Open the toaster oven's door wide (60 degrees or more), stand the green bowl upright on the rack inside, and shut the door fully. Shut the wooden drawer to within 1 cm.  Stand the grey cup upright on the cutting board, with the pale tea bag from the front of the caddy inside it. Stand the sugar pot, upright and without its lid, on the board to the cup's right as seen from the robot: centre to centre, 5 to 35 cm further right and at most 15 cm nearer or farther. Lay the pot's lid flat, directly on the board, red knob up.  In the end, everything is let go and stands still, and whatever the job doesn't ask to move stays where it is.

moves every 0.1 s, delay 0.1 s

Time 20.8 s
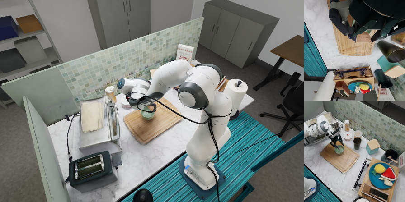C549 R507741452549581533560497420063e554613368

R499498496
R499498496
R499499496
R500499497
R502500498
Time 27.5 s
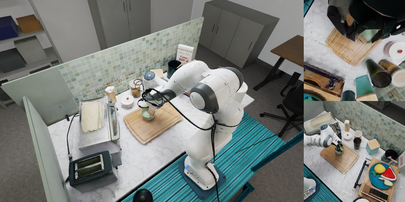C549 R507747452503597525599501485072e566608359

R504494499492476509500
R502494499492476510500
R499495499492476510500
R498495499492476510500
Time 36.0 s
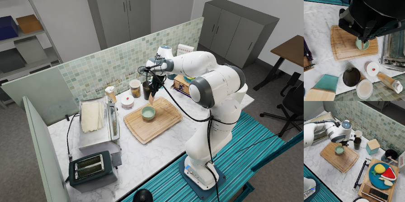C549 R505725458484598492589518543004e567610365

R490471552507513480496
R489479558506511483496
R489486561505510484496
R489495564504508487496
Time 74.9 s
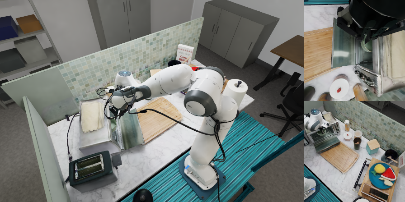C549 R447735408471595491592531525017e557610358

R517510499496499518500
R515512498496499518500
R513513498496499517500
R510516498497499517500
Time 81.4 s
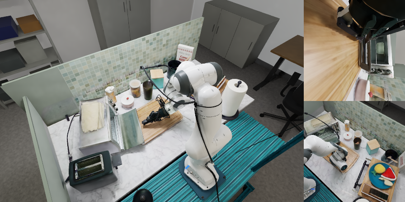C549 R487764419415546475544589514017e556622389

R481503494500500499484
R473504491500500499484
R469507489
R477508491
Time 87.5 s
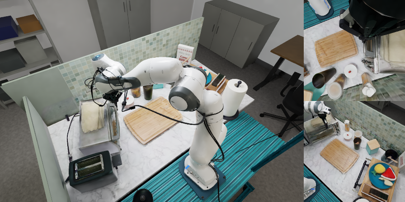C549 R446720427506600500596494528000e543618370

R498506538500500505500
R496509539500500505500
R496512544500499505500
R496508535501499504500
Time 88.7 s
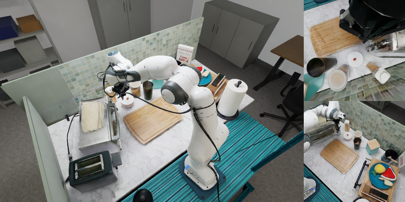C549 R450736456501600498596499527000e538627384

R495519534
R495520536
R496521538
R496517533
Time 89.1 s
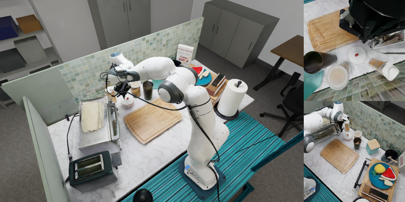C549 R451743464501600498596500527000e536632389

R495515531
R494512527
R494509525
R494507523502499501500
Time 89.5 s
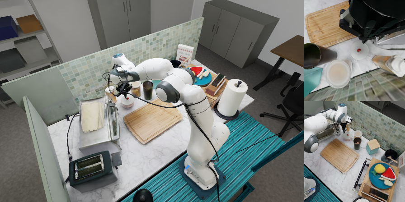C549 R452749470501600498596500527000e534637394

R494505521503499501500
R495503518503499501500
R495502517
R495501516
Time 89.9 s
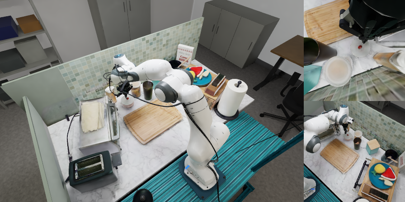C549 R452752473501600498596500527000e533640396

R495501516
R496501516
R495499514
R495498512
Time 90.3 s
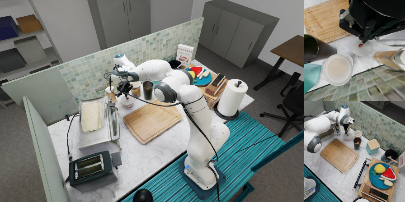C549 R452754475500600498596500527000e533642397

R495496510
R495495509
R495495509
R495495509
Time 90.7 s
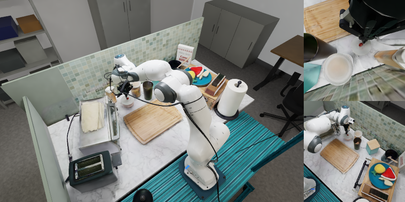C549 R452754476500600498596500527000e533643397

R496496508
R498498506
R499500503
hold
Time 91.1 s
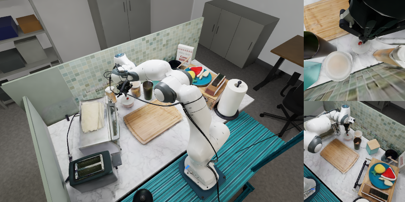C549 R451753478499600499596501527000e533643397

hold
hold
hold
R502499501
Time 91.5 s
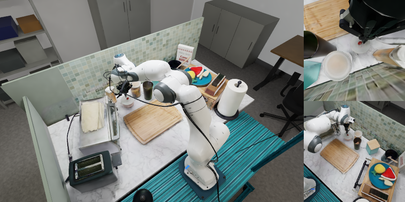C549 R450753478499600500596501528000e532643397

R502499501
R502499501
hold
hold
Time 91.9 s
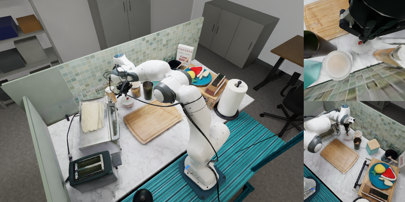C549 R451753478500600500596500528000e532643397

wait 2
R505505500499500500536
R508510500499500500536
R509511500499500500535
R507515499499500500521
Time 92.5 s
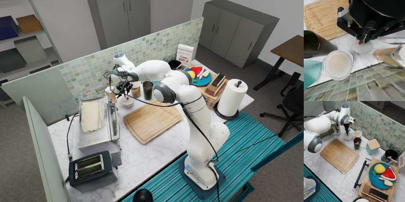C549 R452754479500600500596500528029e532643397

R505516499499500501508
R504516498
R503515498
R503513497
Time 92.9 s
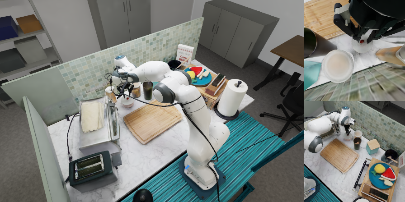C549 R452758479500600500596500527036e532645398

R503512497
R503512497
R504510497
R504507497
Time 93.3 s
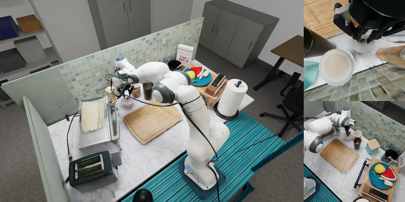C549 R452761479500600500596500527036e531646399

R504505497
R504503497
R503503497
R503502497
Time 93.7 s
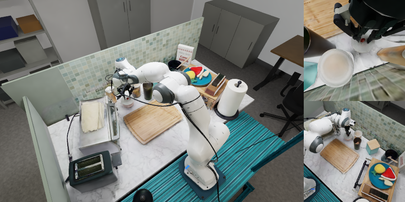C549 R452762479500600500596500527036e531646399

R502501496
R501499496
R500497496
R499496496
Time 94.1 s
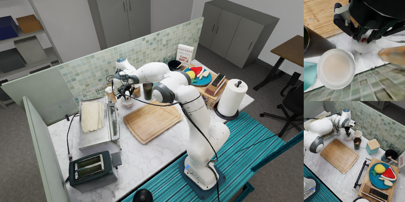C549 R453763479500600500596500528036e532646399

R500496497
R500497498
R501498499
hold
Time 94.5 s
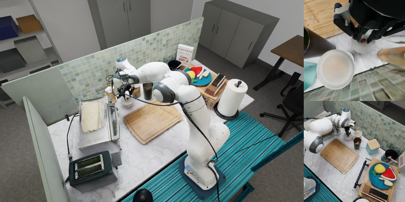C549 R453762478499600500596501528036e532645399

hold
hold
hold
hold
R499500500500500500464
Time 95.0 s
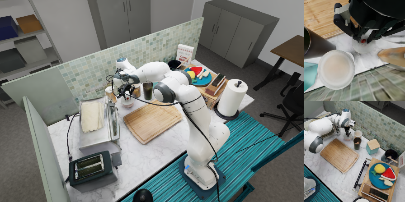C549 R453762478500600499596501528036e532645399

R499500500500500500464
R499500500500500500465
R499501500500500500480
R499501500500500500480
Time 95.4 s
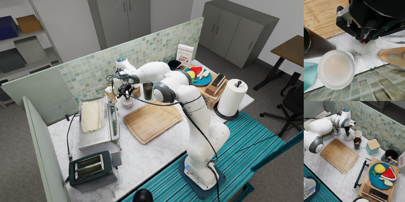C549 R453762478500600499596501528020e533644398

R499501500500500500480
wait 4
R500487498
R500473497
R506469484
R512468470
R516475464
R521484455
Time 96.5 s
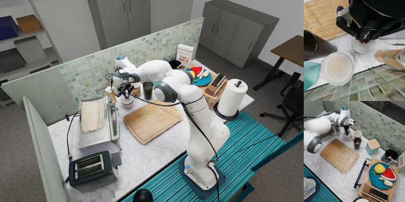C549 R454755474499600499596501529020e535639395

R523491452
R523495452
R523497450501503500490
R523496449501504500490
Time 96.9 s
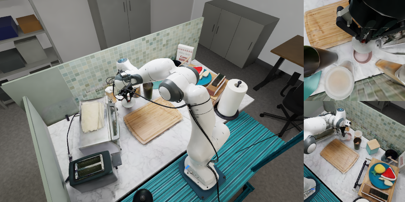C549 R459754463500600499595500531020e539631390

R522494450501504500490
R522493450501504501490
R521493451501504501490
R521493452501504501490
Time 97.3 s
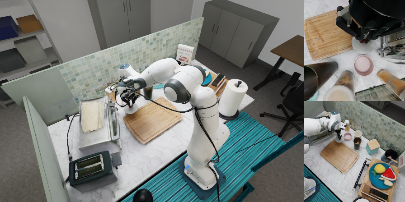C549 R465755448501600499595500532020e544623381

R520501454501504501490
R518508458501504501490
R515512463501504501490
R510516476501505501490
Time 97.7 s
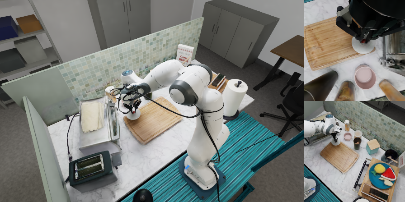C549 R471758435501600499595499532020e547618375

R504517487501505502490
R500515496501504502490
R498513500501504501490
R496512502501504501490
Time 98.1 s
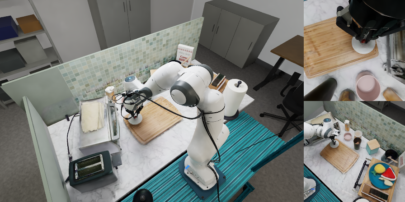C549 R473764431501600499595500531020e548618375

R495512504501504501490
R495511504501504501490
R495511505501504501490
R496511505501504500490
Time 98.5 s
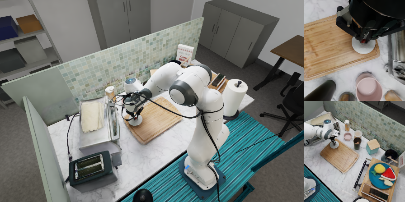C549 R473767431500600499595500531020e547619376

R496510505501504500490
R496507505501504500490
R496504506502504500490
R496501507502503500490
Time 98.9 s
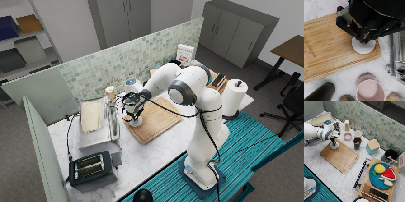C549 R473769430500600498595501531020e546619377

R496501506502503500490
R496501506502503500490
R496501506502503500490
R497501506
R498501505
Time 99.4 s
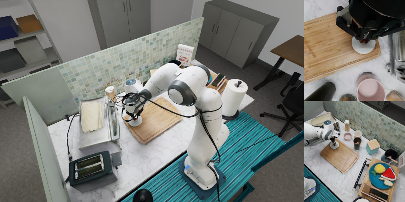C549 R473769431499600499596501529020e546619377

R498501504
R498501504
R498501503
R499501503
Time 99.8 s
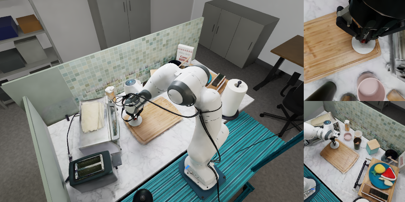C549 R472769431500600500596500528020e545620377

R499501502
hold
hold
hold
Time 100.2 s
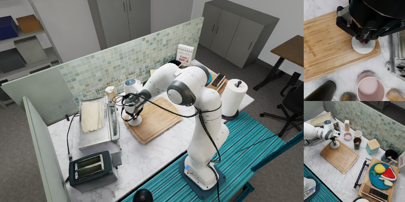C549 R472769432500600500596500528020e545620377

R501501499
R501501499
R501501499499500500514
R501501499499500500513
R501501499499500500513
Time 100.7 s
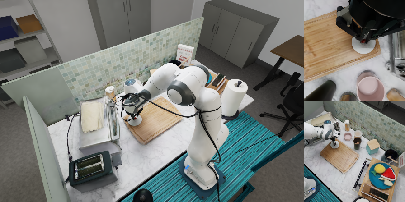C549 R472769432500600500596500528025e545620377

R501500499499500500507
hold
R500497500
R501498499
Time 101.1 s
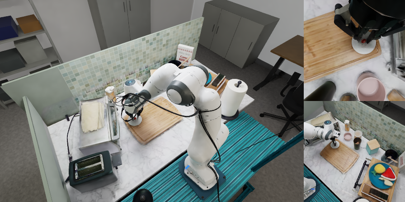C549 R472770432500600500596500528033e545620377

R501498499
R501498499
R501498499
R501498499
R500484499
R500470499
R498461511500505501500
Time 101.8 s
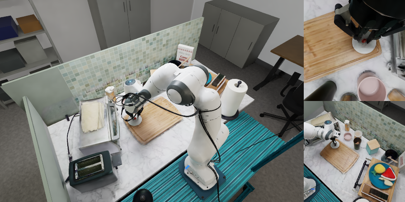C549 R472768433501600500596499527033e545620377

R496456523500509502500
R495466535500514502500
R495480543500518502500
R495493539499517502500
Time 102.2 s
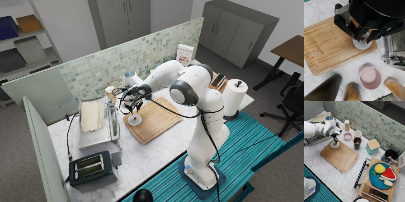C549 R471757442499600501598501518033e547619377

R492503540499516501500
R490508542499516501500
R488509542499515501500
R487510545499513501500
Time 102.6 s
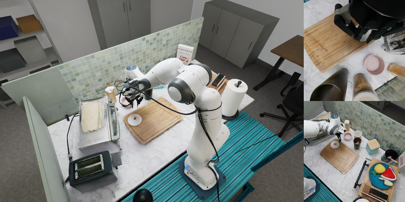C549 R471756454498600501600502504033e546621381

R487510545499510501500
R487509542499508501500
R488508532499506501500
R489507526499505501500
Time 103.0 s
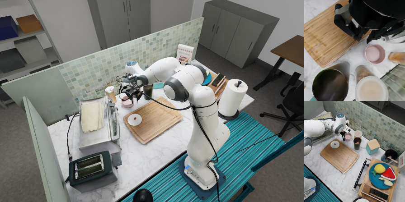C549 R469758466498600501600502497033e543627387

R490506522499504501500
R491505519
R492505517
R492505515
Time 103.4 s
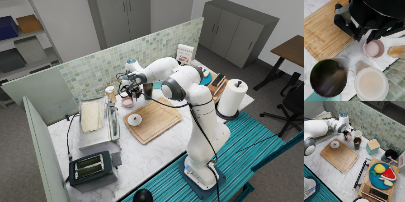C549 R468758472497600501600503495033e541630391

R493506513
R493505512
R493505511
R494505511
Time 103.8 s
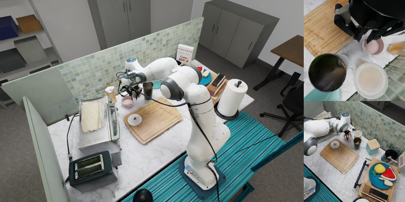C549 R467759475497600501600503494033e540633393

R494505509
R495504506
R495504504
R495503502
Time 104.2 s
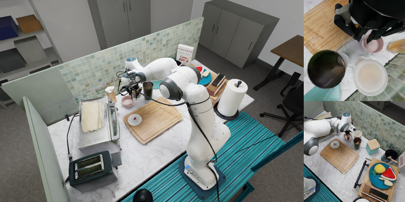C549 R467759477497600501600503493033e540634394

R496503501
R496503501
R496503501
R497503501
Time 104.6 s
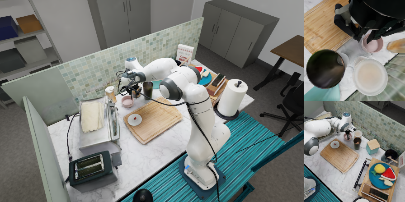C549 R466760477497600500600503493033e540634395

R498502500
hold
hold
hold
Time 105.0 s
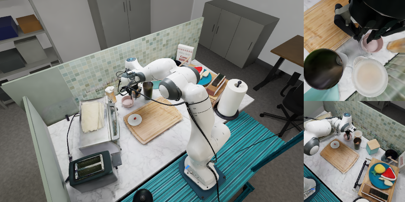C549 R466760478497600500600503493033e539635395

hold
hold
hold
hold
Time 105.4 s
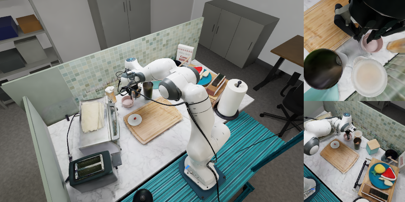C549 R466760478497600500600503493033e539635395

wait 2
R500506499
R499513499
R499517499
R498520499
R497519501
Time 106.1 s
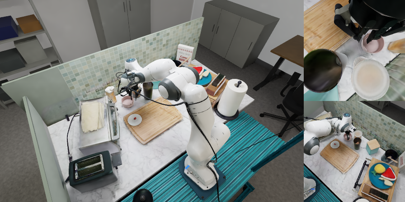C549 R466763477497600499600502493033e538636396

R496517502
R496515502
R496513503
R496513503
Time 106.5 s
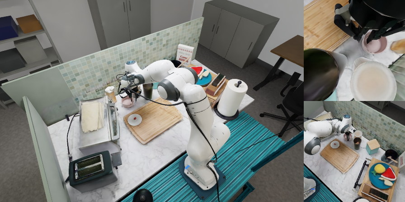C549 R466767476498600499600502494033e537638397

R497510503
R497508503
R497506503
R497504503
